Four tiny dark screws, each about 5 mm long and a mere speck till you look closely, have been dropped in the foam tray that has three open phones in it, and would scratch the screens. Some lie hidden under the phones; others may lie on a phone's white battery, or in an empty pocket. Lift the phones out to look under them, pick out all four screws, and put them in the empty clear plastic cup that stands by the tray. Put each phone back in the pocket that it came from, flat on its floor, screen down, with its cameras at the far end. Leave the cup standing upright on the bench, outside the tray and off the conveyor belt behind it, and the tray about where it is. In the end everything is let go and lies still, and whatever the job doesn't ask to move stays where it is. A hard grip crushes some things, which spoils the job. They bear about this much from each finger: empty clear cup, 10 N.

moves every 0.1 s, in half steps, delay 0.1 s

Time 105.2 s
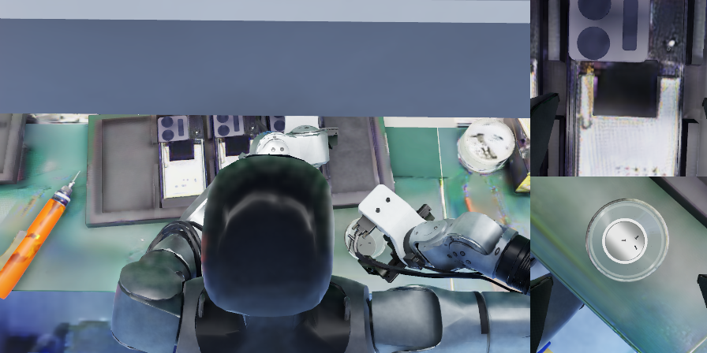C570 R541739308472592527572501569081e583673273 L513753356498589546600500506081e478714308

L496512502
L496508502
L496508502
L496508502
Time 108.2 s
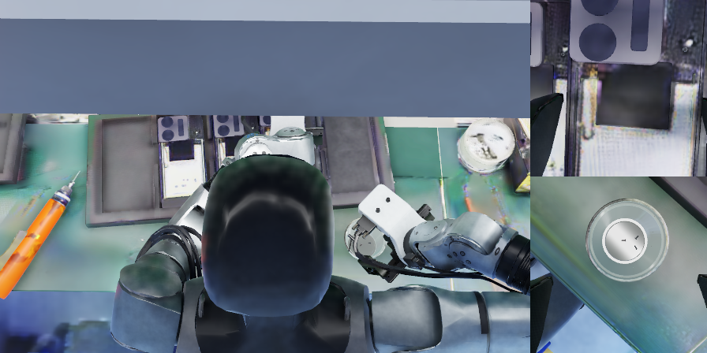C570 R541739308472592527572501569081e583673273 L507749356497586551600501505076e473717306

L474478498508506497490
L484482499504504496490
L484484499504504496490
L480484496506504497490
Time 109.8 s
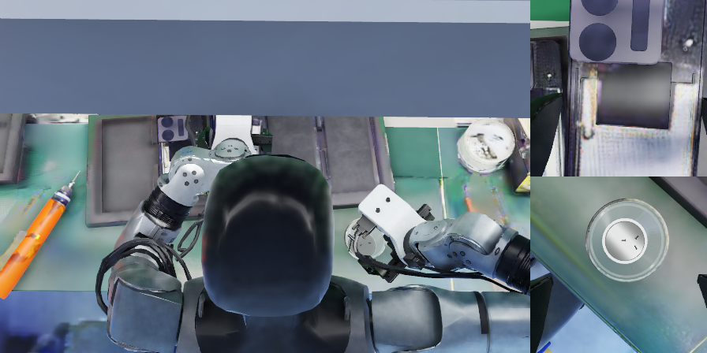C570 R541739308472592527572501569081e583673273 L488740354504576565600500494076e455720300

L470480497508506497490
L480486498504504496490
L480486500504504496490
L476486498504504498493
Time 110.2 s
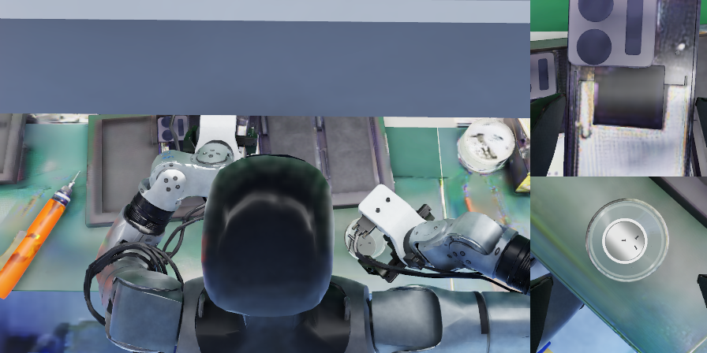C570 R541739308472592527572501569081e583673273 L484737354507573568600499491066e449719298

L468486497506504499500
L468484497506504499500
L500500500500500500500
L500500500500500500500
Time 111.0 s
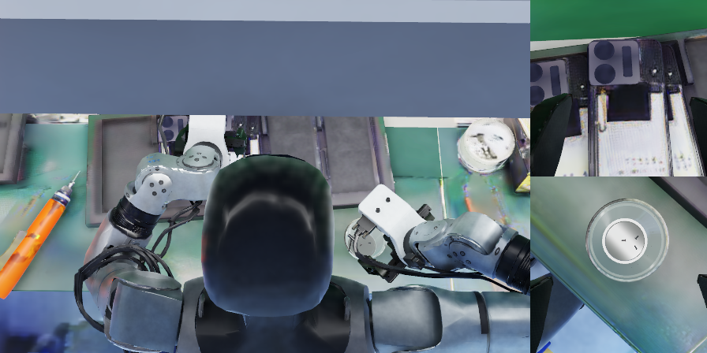C570 R541739308472592527572501569081e583673273 L481735353509571570599499487066e446719297

L490502501
R502500504502500500500e500502500 L490502501
R501502516506506501500e502512498 L494500501
R501502534514514503500e502526498
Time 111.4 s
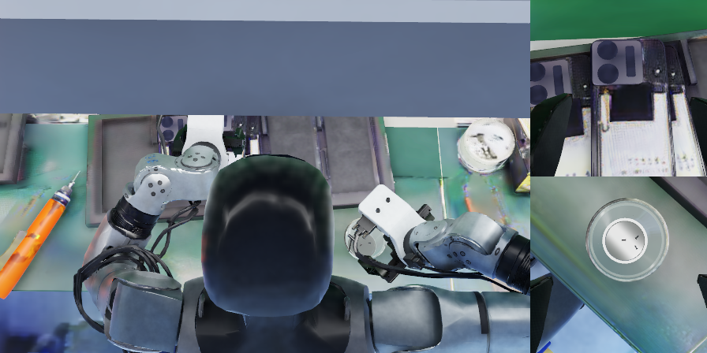C570 R541739309472592528573501569081e583674273 L481735353509571570599499488066e446719297

R501506550518522506500e504542498
R505510559521530508500e502554498
R506510571525536508500e498566502
R507514575525542508500e491574505
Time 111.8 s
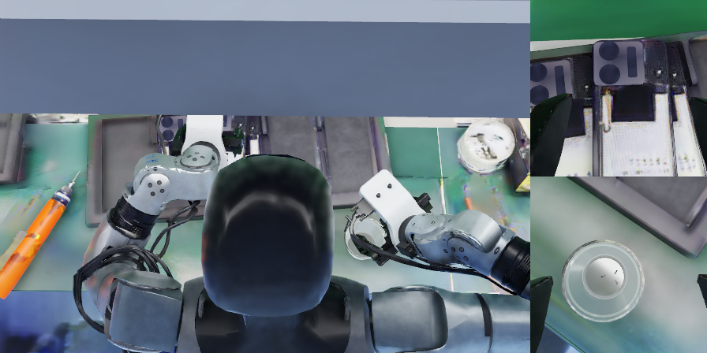C570 R540740318472586542581498558081e583682273 L480735353509571570599500488066e446719297

R505516577523546508500e483582510
R503522573519548508500e474586516
R498528564513548507500e464586519
R495532556510548505500e456582524
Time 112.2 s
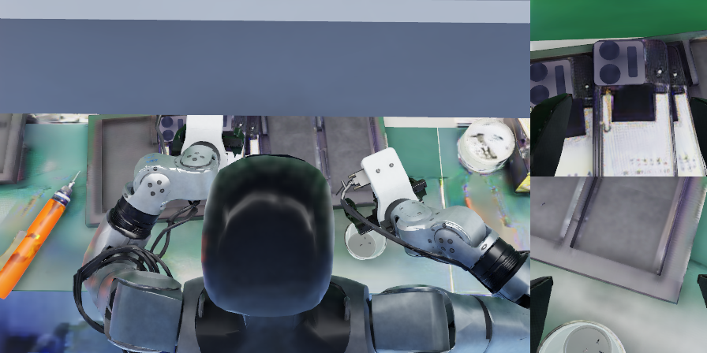C570 R539743331480578560594498533081e579697275 L480735353508571570599500488066e446719297

R482534547503544506500e445580527
R469536535500540504500e437574528
R458534524494536501500e429566530
R448530515492530499500e425556529
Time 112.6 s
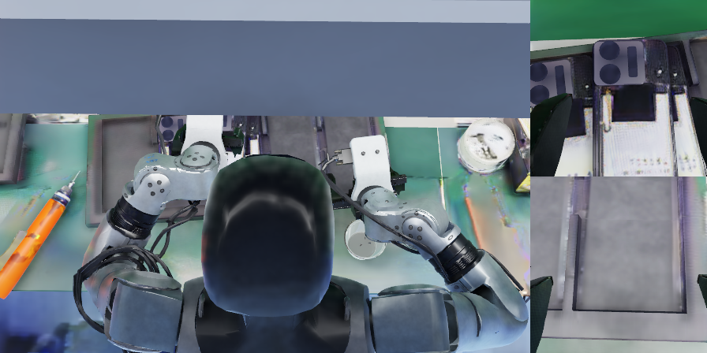C570 R534748339493576565600503507081e569711279 L480735353508571570599500488066e446719297

R443526507490526499500e425546527
R440520498490520497500e427534525
R438512494490514497500e432526522
R442504493490510495500e438518520
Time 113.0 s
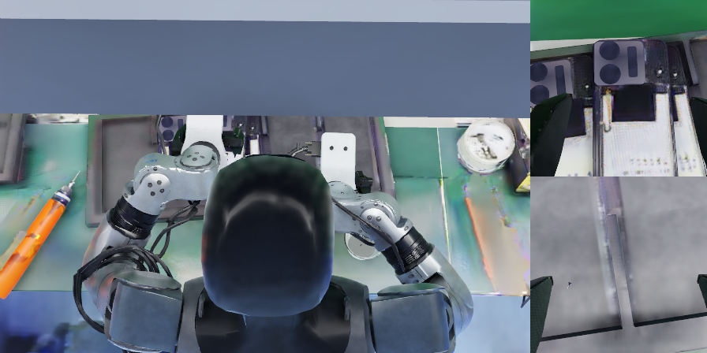C570 R523753341502580560600504491081e556719284 L480735353508571570599500488066e446719297

R449500491492506495500e446512517
R461498492494502495500e461506512
R472496493e475504508
R482494498e487502505
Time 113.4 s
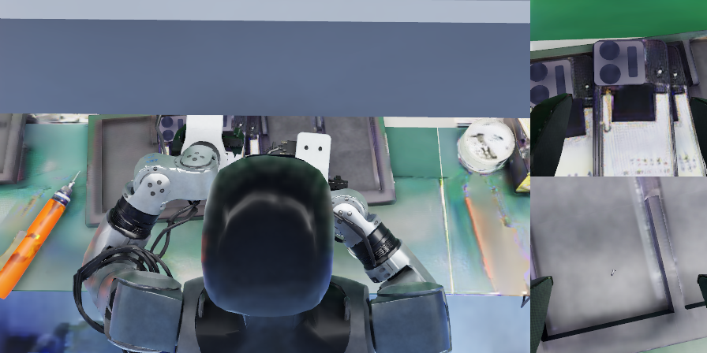C570 R516754339508583555599500486081e547721287 L480735353508571570599500488066e446719297

R488494499
R488494501
R488492501
R488494501
R488494501
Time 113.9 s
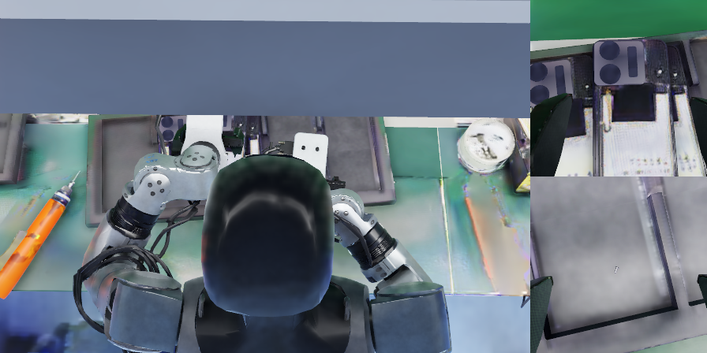C570 R516754339508583555599500486081e546721287 L480735353508571570599500488066e446719297

R490494501
R494494501
R496496502
hold
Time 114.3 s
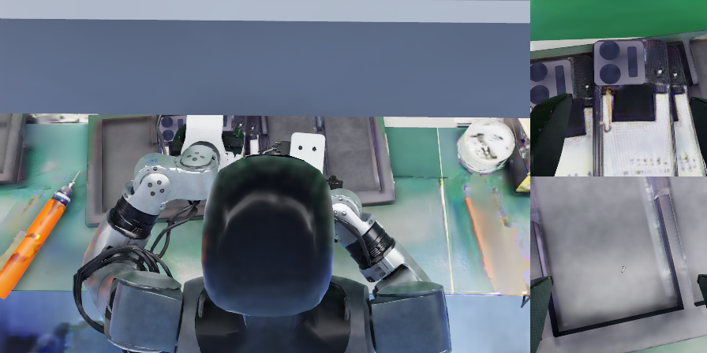C570 R515753339507583556599500487081e546721287 L480735353508571570599500488066e446719297

hold
hold
R500502502500500500460
R500506502500500500460
R502508504500500500460
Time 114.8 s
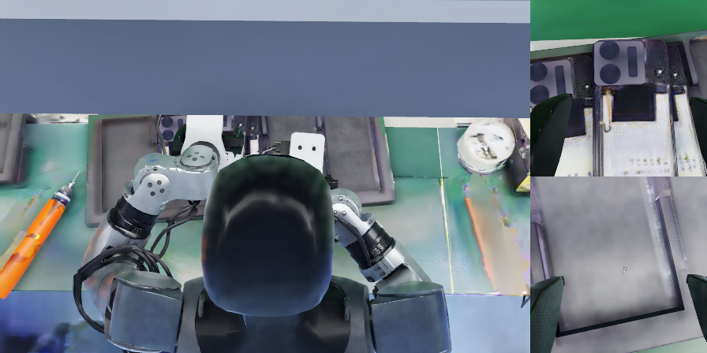C570 R515753339507583556599500487058e546721287 L480735353508571570599500488066e446719297

R502510504500502500466
R504512504498502500479
R506512505498502498492
R504512504
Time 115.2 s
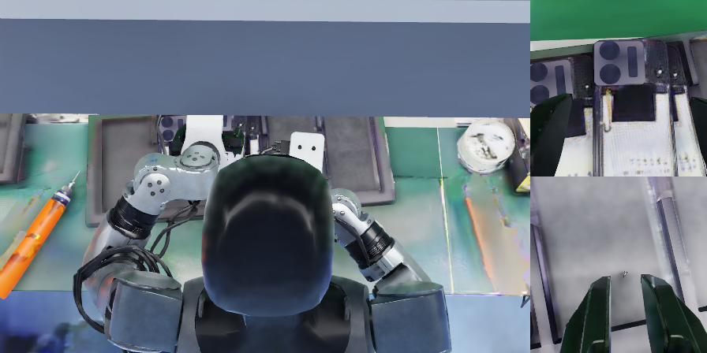C570 R515754340507583556599500487015e546721287 L480735353508571570599500488066e446719297

R504510504
R502508502
R502508502
R504508504
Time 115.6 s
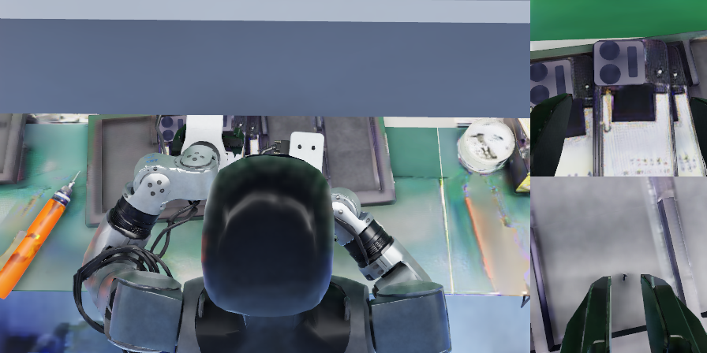C570 R515756341508583555599499487015e546721288 L480735353508571570599500488066e446719297

R504506504
R504508502e493504493
R504510500e493506491
R506510501
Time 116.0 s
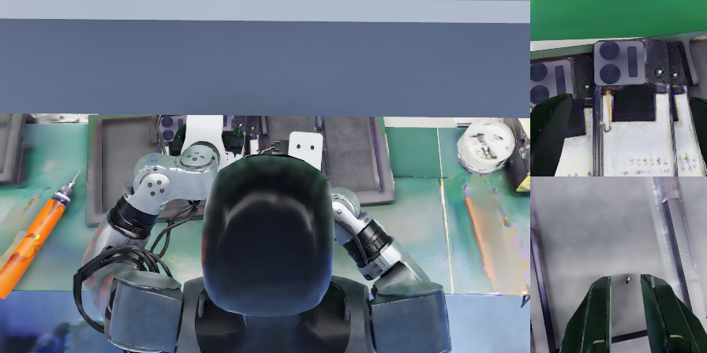C570 R514756341507583556599500487015e545721288 L480735353508571570599500488066e446719297

R508510503
R504510500
R504510498
R504510498
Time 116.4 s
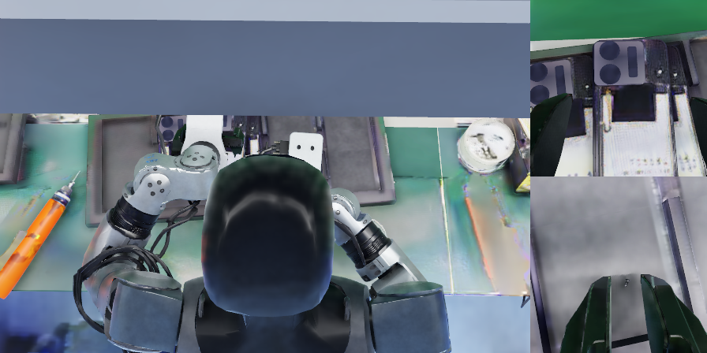C570 R515757341508583556599499487015e545722287 L480735353508571570599500488066e446719297

R502512498
R502512496
R504510496
R502506496
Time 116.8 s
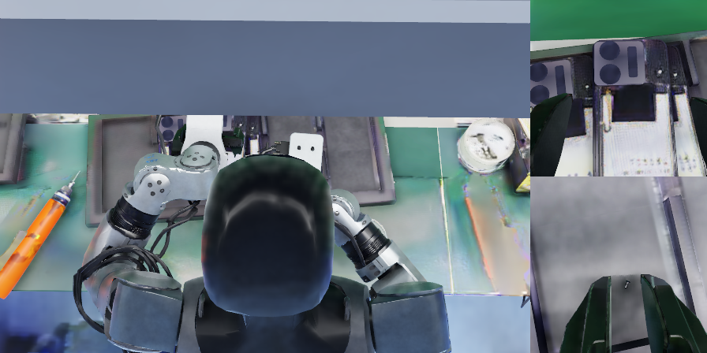C570 R515758341508583556599499487015e545722287 L480735353508571570599500488066e446719297

R504506498
R504506498
R504506498
R502504498
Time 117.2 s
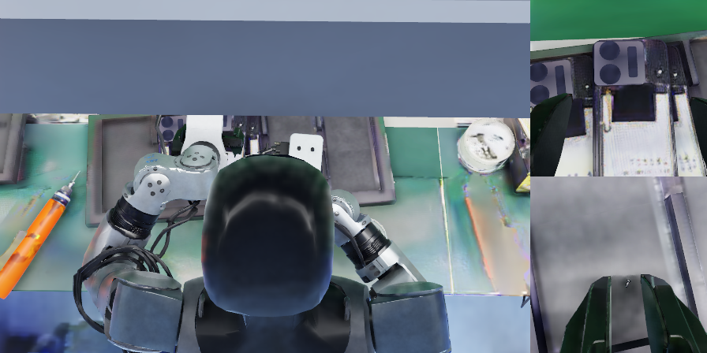C570 R515759341508583556599500487015e545722287 L480735353508571570599500488066e446719297

R502502498
R502502498
R502502498
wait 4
R502502498500500500484
R502502498500500500485
R500502498500500500495
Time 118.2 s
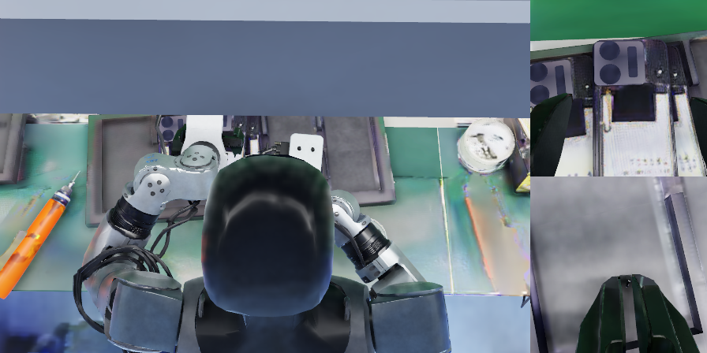C570 R515759341508583556599500487003e545722286 L480735353508571570599500488066e446719297

hold
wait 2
R497460472
R493422445
R488426457
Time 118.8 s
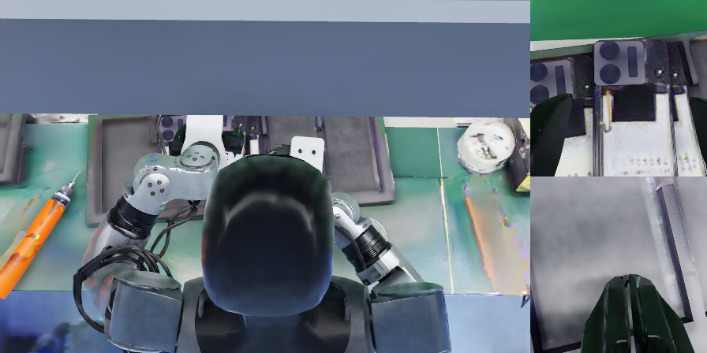C570 R516757338510583555599498486002e545722285 L480735353508571570599500488066e446719297

R487452485503496506498
R496484500
R496490502
R496492504
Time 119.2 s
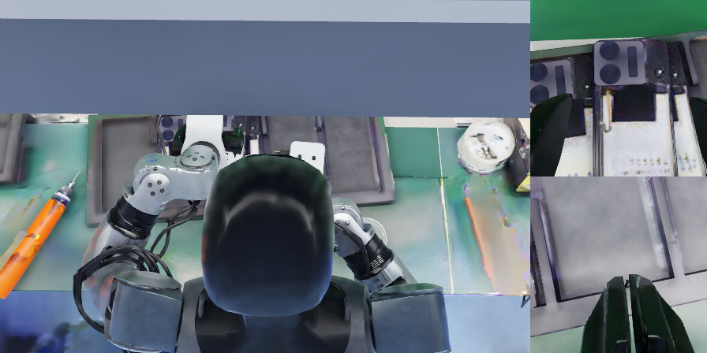C570 R515750334508583555599499487002e544723283 L480735353508571570599500488066e446719297

R496492504
R498494504
R498496502
hold
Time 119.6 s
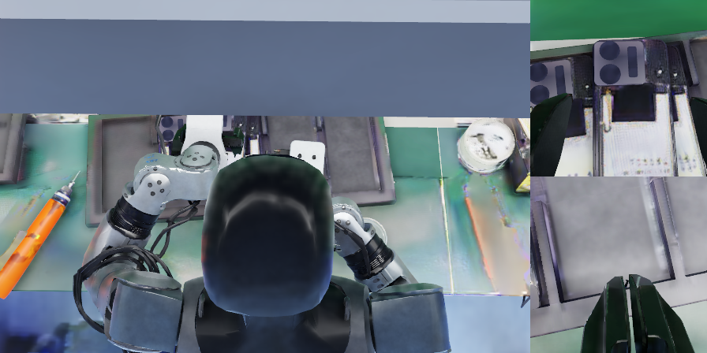C570 R514749334507583555599500487002e544723284 L480735353508571570599500488066e446719297

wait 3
R504500500e504500498
R514502499e516498495
R530506497502496500498e533496489
R545508490502494502498e552492479
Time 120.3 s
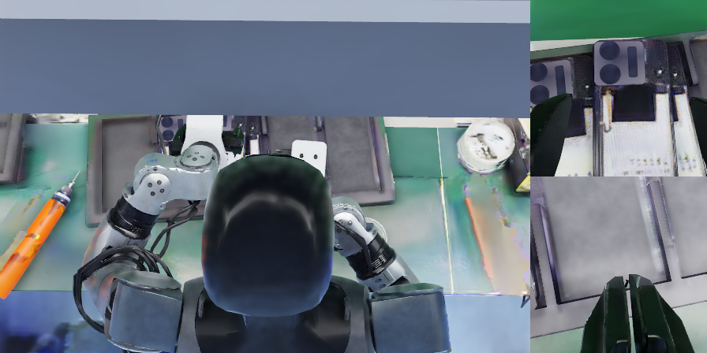C570 R516749334507583556599500487002e546722283 L480735353508571570599500488066e446719297

R556506485502490504498e565486472
R556500479500486504498e573476471
R557494471500482504498e579466469
R551488465498478504498e579458467
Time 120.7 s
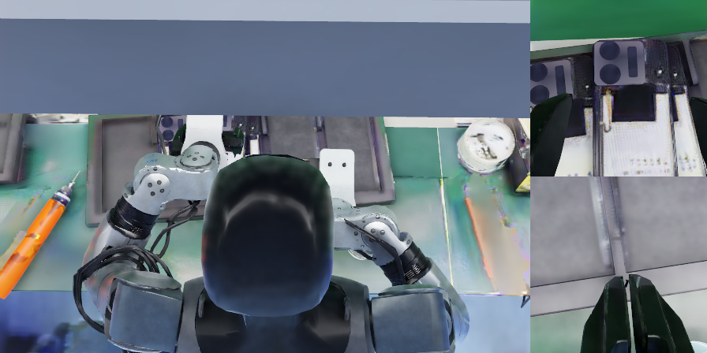C570 R526751331504583556600499494002e558719279 L480735353508571570599500488066e446719297

R544484458496474504498e574450465
R532482453494472501498e565444470
R523480448492470501498e559440473
R517482447490472501498e548442476
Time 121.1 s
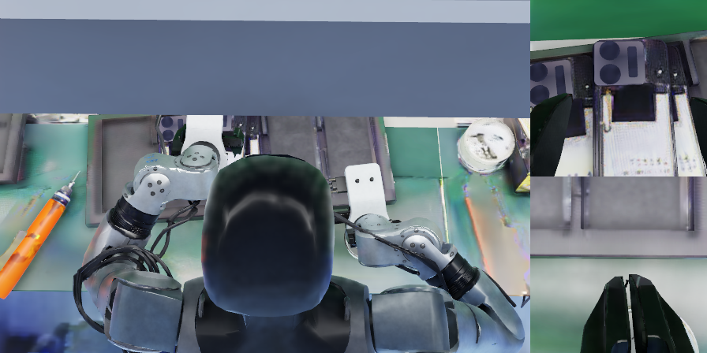C570 R535749323496584553599499510002e571711273 L480735353508571570599500488066e446719297

R512484453490474501498e538448481
R508488461490480501498e525458486
R506492474494488499498e517472494
R503496488e506486497
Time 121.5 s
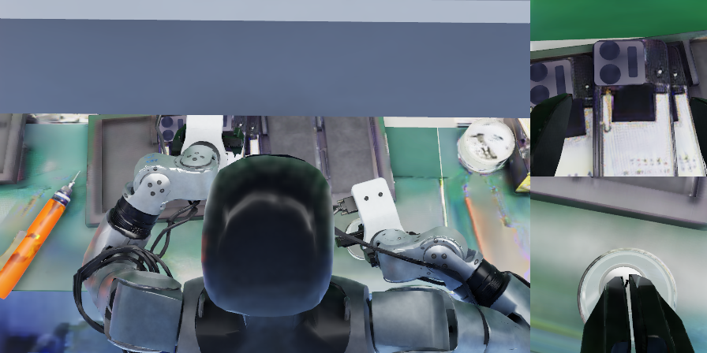C570 R536746316488587547597500525002e577702270 L480735353508571570599500488066e446719297

R504500496
R504500498
R506502499
R506502499
